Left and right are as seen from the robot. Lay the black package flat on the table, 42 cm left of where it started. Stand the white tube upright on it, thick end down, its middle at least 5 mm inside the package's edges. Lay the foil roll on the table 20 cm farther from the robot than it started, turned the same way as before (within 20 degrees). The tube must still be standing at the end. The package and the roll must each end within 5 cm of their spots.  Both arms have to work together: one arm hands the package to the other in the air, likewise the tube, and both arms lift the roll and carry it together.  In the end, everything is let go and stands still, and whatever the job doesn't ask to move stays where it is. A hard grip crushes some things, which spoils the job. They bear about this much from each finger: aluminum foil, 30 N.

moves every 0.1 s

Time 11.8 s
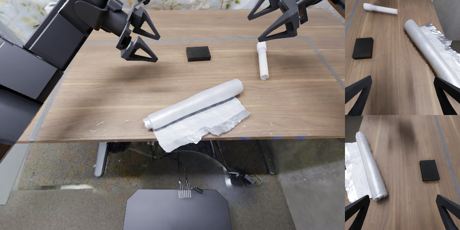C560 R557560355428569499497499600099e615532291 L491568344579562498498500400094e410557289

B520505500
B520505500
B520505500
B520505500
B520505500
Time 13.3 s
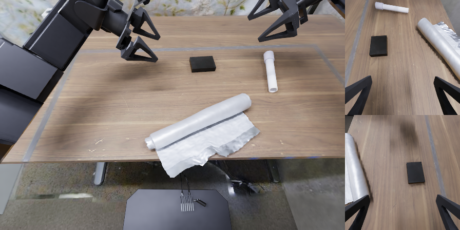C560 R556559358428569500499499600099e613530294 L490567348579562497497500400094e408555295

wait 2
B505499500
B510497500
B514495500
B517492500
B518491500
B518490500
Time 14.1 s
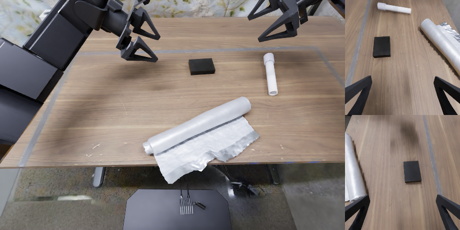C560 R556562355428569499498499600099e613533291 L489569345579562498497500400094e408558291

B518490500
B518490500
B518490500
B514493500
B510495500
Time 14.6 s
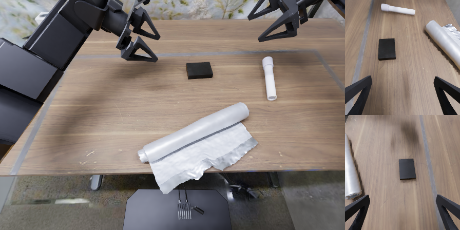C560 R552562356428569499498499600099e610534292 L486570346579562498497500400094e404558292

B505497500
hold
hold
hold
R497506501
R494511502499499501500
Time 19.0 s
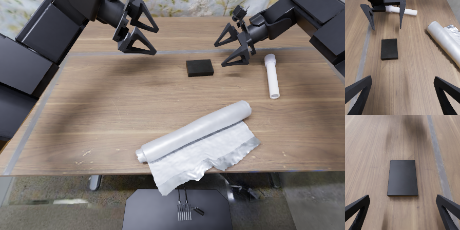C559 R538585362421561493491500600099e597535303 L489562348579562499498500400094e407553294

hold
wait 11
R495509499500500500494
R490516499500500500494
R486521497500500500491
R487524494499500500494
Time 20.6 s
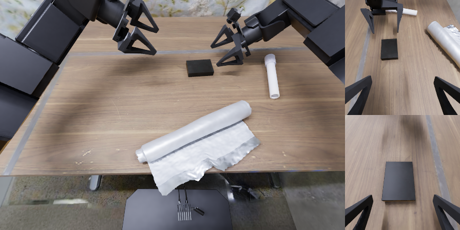C559 R535588363421562495492499600088e595536304 L489562348579562499498500400094e407553294

R489523492e494503502
R491518494e494497504
R498517494499498497500
R497504500
R494501501
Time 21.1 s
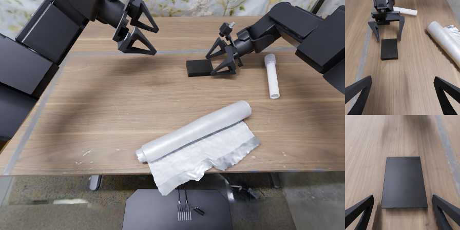C559 R532595361421561493492501600087e593538304 L489562348579562499498500400094e407553294

R494504500
R494506500
R496506499e496495504
R496506498e496494504
R501505499
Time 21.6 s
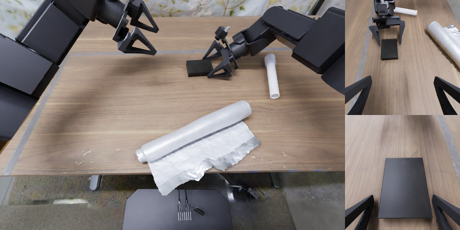C559 R529598361421561492491501600087e591536306 L489562348579562499498500400094e407553294

hold
R500499501
R500499501501500500494
R500499501501500500494
R500498501501499501488
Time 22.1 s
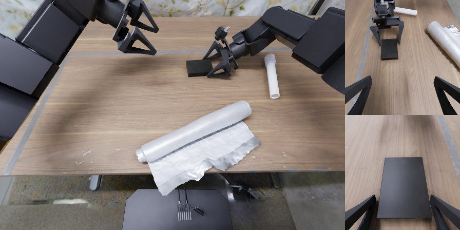C559 R529598361421561493491501600078e591536306 L489562348579562499498500400094e407553294

R500498501500500501488
R500499501500500499488
R499499501501500501488
R499500501501500501491
R501502500500500500494
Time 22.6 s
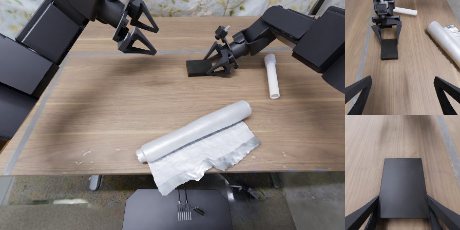C559 R529598361421561493491501600065e591536306 L489562348579562499498500400094e407553294

R501502500500500499494
R501502500500500499504
hold
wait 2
R499494500
R498487500
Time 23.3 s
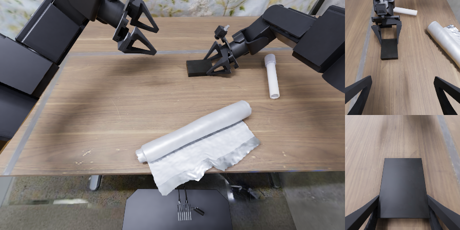C559 R529597361422562493492501600065e591536306 L489562348579562499498500400094e407553294

R491472496
R486459493501501502500
R482459484502502502500
R479465476502503500500
R474472465502500499500
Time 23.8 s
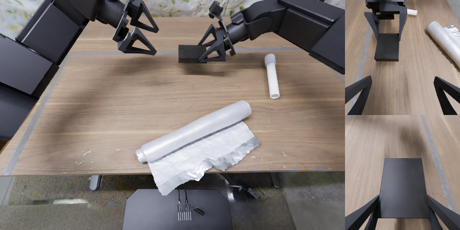C559 R519579357421561500501501600065e600533302 L489562348579562499498500400094e407553294

R469471462501499500500
R476476469501499500500
R486484478
R497494489
R503499496
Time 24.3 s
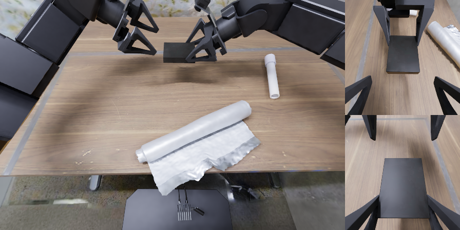C559 R509571348421561500500500600065e604531300 L489562348579562499498500400094e407553294

R505501499
R505500500
R503501500
hold
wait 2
L506507500500500500494
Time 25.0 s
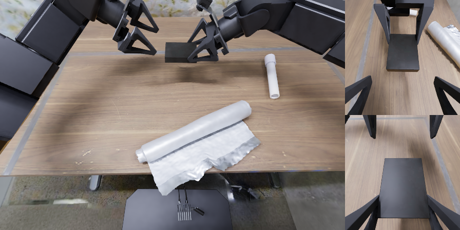C559 R510571348421561501501500600065e605530299 L489562348579562499498500400094e407553294

L512512500500500500494
L518516499499500500494
L516514500e507504503
L512511501e504501503
L507513501
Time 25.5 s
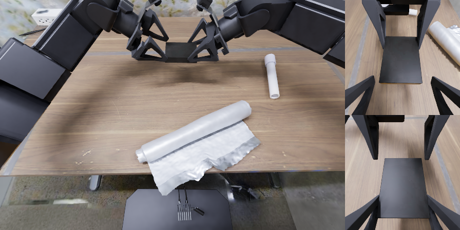C559 R510571348421561501501500600065e605530299 L496568347579561498498500400085e410556294

L507510502
L506506502
L504507501
L503510502
L505510502
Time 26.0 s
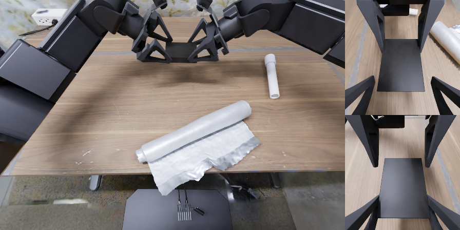C559 R510571348421561501501500600065e605530299 L499569347579562499497501400085e412557295

L504509502
L502507502
L501508502
L501507502
L500506502
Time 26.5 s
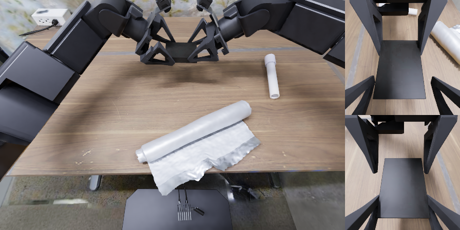C559 R510571348421561501501500600065e605530299 L500570347579562498497501400085e414558295

L499505503500498501494
L499505503500498501494
L499503501499500500488
L499503502499500500488
L500501502500499500488
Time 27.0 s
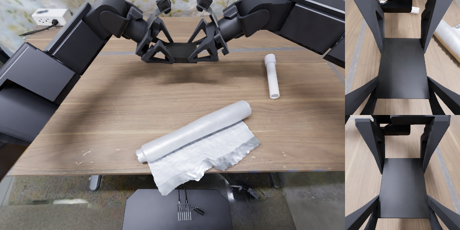C559 R510571347421561500500500600065e605530299 L500572347578562499498500400067e414559295

L500501501500499500489
L500501500500500500491
L500501500500500500494
L500501500500500500494
L500501500500500500504
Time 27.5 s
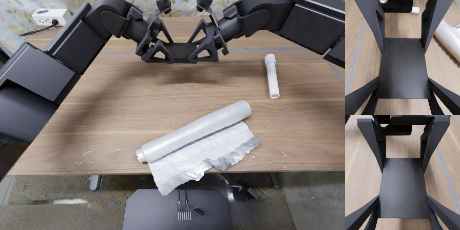C559 R510571347421561500500500600065e605530299 L500572347578562499498500400065e414559295

hold
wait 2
R500501500500501500518
R500501500500501500518
R500502498500499500511
R499501497
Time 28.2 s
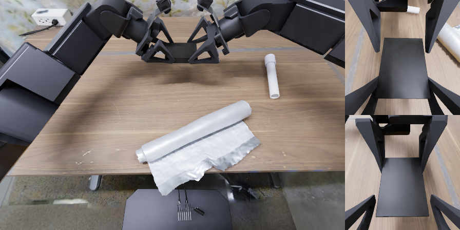C559 R511571348421561501501500600082e605530299 L500572347578562499499500400065e414558295

R499502499
R499501499
R504497499 L495501501
R510494499 L489500501
R521491502499504499500 L476501503
R529491504497509498500 L463503506500497501500
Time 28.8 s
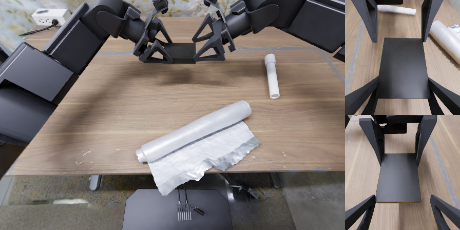C559 R514568347421561501503502600082e607529298 L499571346579561497496500400065e413558295

R529497503496512496500 L454507509499492502500
R526505501495514495500 L454507508499490500500
R513506496497507497500 L471505504500493500500
R513506495496507497500 L471510501499492501500
R517508499494512495500 L467509502501490500500
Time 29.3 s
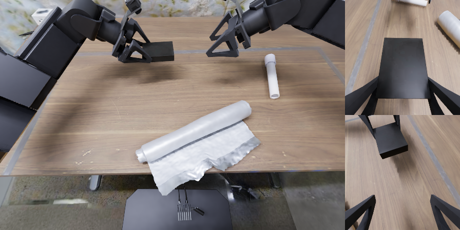C559 R525567350426566513525508597082e616526292 L483573350579562506508499400065e404558289

R516508497496508496500 L469507501501492501500
R516507498496509497500e510505489 L467508500500492501500
R517508500494513496500e510506489 L467507501501490500500
R512506497496508498500 L472507500501492501500
R515510496496508497495 L468509500500492502500
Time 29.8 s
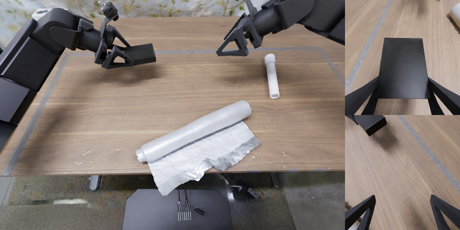C559 R535569351436573523546512588081e621525286 L468577351577561518524499403065e395560279

R518512498494513497495 L467507502501490501500
R514511495495509498500 L471505500500492501500
R515512495494508497500 L467509499500492502500
R517513497493512496500 L466507502501491501500
R514511497496509497500 L470507500500492502500
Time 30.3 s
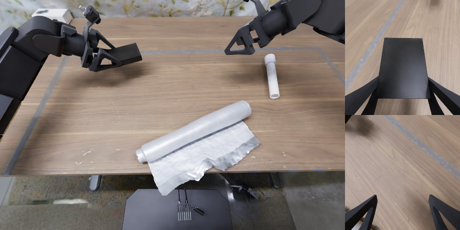C559 R544570352446579530564516575077e624524283 L455579352574561529537500407065e390561271

R515510496495509497500 L467508500500491502500
R518512498493513496500 L465507502501490501500
R514510497495508498500 L470507500500492501500
R515510497495509497500 L468508500499492502500
R520512499494513495500 L464508502500490501500
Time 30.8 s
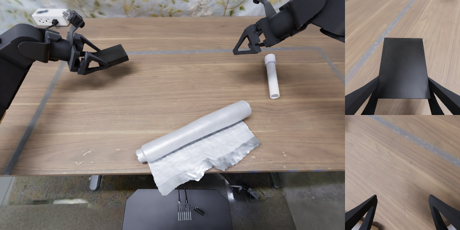C559 R552573353457584533579517559077e626523281 L444582354569561539549500413065e386561265

R513509497496508497500 L468508500500492502500
R515509497495509497495e503507496 L465510501499491502500
R519511498493513496495e502507497 L462509503500489501500
R512508500497509498500 L466509501499491501500
R514510499496509497500 L464510500498490502500
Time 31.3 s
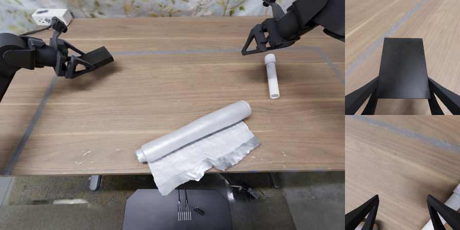C559 R559574353467588533589517543072e627524280 L431585354564561547559500420065e383560259

R520512499494513496500 L462509502500489501500
R515510499496509497500 L468509499499492502500
R517508501496510496500 L468512499498492502500
R523510501494514495500 L468511502500491501500
R525511502493515495500 L470519500499492501500
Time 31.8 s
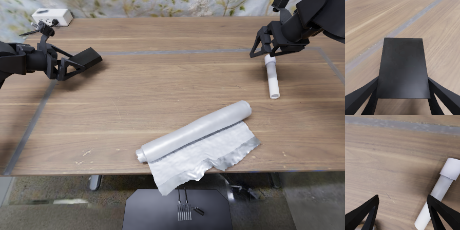C559 R569578352481594529597514519072e627523280 L419589356557560556571500429065e381560255

R526508505494517494500 L478524498499495502500
R527507508495517494495 L487520498499497501500
R521507507495513495495 L493514498
R514506506496509496500 L495510499
R508505506497508497500 L496508500
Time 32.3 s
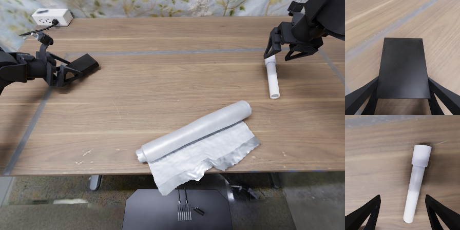C559 R582580353495597523600507493066e626522281 L414595356554561558573500432065e381561254

R507504506498507497500 L498507499
R506505506498506497500 L498506499
R505505506498505498500 L498506499
R504504506498504498500 L498506499
R502503505499503498500 L498506500
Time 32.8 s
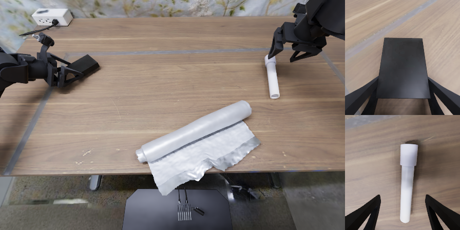C559 R586581353500598519598503483066e625521282 L414596356554561558573500432065e381561254

R502503506500503498500e494493507 L498506499
R502504505499504498500e493492508 L498506499
R503503505498503498500 L498505499
R499503505 L498505499499500501529
R498503504 L498504500500500500529
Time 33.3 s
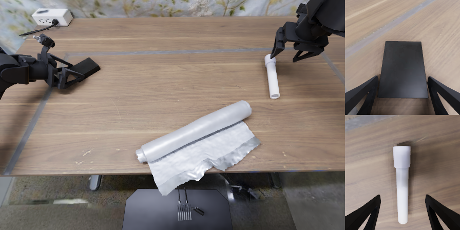C559 R588582354503598518598501478066e625518283 L414597356554561558573500432075e381561254

R496503504 L499502501500499500518
R496503504 L499502500
R496503504
R496503504 L501502499
R497502502
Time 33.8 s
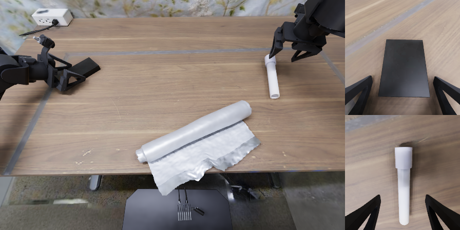C559 R587582354503598517598501478066e624519284 L414597356553562558573500432093e381562254

hold
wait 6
R501510502500500500496 L499495499
R502519504 L498490498
R503532504499500500492 L496480496
R504544501498500500494 L494473495
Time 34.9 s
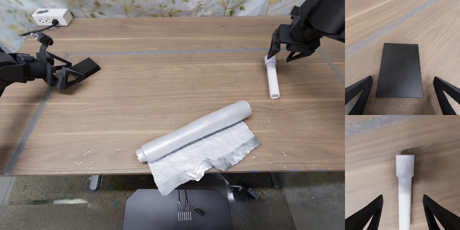C559 R587585358503598520598501480059e623520285 L415595355555561557573497432093e381561253

R504537498 L490478496
R504525497 L492477496
R502516500 L495476495
R501516498 L494479495502501502500
R499514496 L494482495
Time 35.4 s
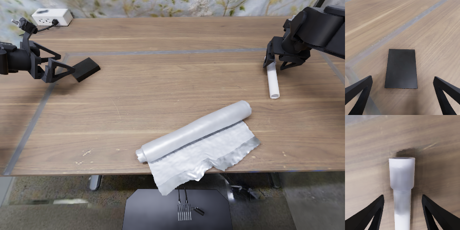C559 R589595358504598518598500479056e621525286 L412584353554561557573499432093e377557250

R500511496 L497485494
R500510497 L497485494
R499511496 L496488494
R499510496 L496490495
R499509496 L497491495
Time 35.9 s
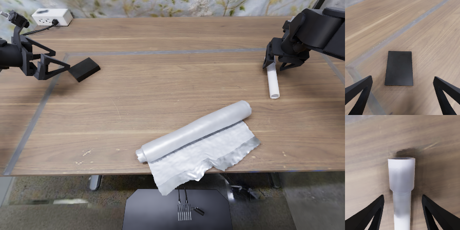C559 R589596358504598518598500479056e621526286 L412579351555561557573499432093e375554248

R499509496 L497491495
R499509497 L497490495
R500508497 L497492496
R500504499500499500461 L497494497
R500502500500499500461 L497497498
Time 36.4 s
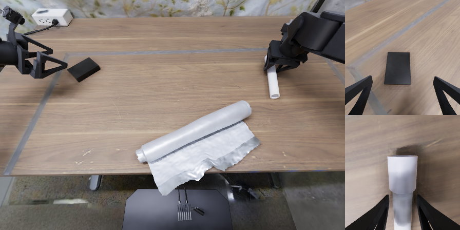C559 R589598358503598517598500480041e621527286 L412577350555561558573499432093e375553247

R501502500500500500476 L497498499
R501502499500500500492 L497498499
R501502499500500500492 L497497499
R501502499500500500492 L497498499
R501502499
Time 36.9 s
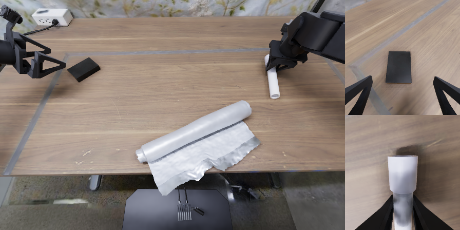C559 R588598358503598518598501480026e621527286 L411576349554562558573500432093e374552247

R501502499
R501502499
R501502499
R501502499
hold
R500502500
R500502500
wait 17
R498496499 L505499499501502502500
R497491499 L510496499503503503500
R493478500 L520491497507506507500
R490464501 L528488496510509510500
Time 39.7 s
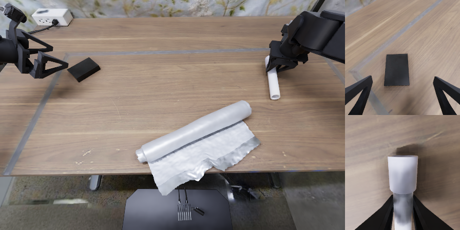C559 R588597356503599514598500478026e621527286 L414574349553562558570506429093e374552247

R488453504504498500490 L535481495512512509500
R490449506504498500490 L536481495513512509500
R495466504503498500490 L524489498508507506500
R490473504504498500490 L527486499508508505500
R483474502503498502490 L531485499511510508500
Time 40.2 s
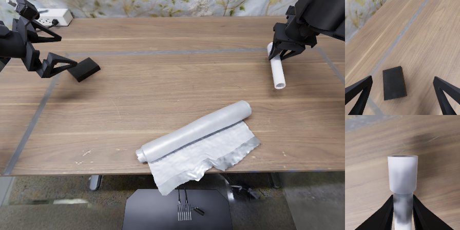C559 R583583356502599515598501479026e621519287 L427567346552561560554531422093e375553248

R484474505503497502490 L527488499508507504500
R475477506503495503490 L529488498508508504500
R463479506503493505490e488488511 L531488497510510508500
R466481506503494504490e489487511 L527489498508508505500
R468478507504493502490 L529492497508508505500
